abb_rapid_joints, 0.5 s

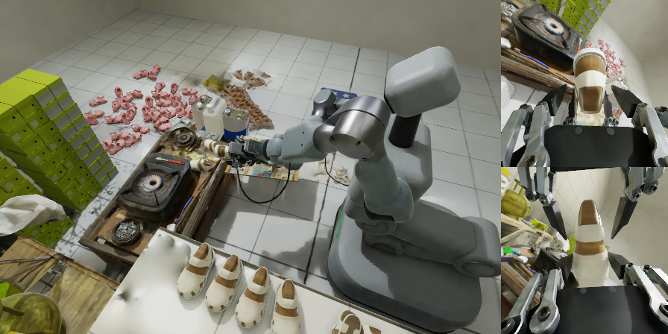R joints 1 58 -68 104 30 -7 58, 594 68 267, 88 42 22, 23 -78 58, 65. L joints -90 -77 130 -119 154 -23 -1, 587 88 295, 80 -19 -57, 20 -81 55, 82. Camera 220 738 1093, 24 -59 -77, -93 -37 0
T_ROB_R: MoveAbsJ [0.6,58.1,-68.1,104.2,29.9,-7.4,57.6], vmax, fine, tool0;
T_ROB_R: g_MoveTo 64.7;
T_ROB_L: MoveAbsJ [-89.8,-77.3,130.1,-119.3,153.7,-22.9,-0.9], vmax, fine, tool0;
T_ROB_L: g_MoveTo 82.0;

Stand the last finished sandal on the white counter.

T_ROB_R: g_MoveTo 24.1;
T_ROB_L: MoveAbsJ [-88.7,-77.9,130.2,-117.9,153.8,-22.7,-0.9], vmax, fine, tool0;
T_ROB_L: g_MoveTo 30.5;
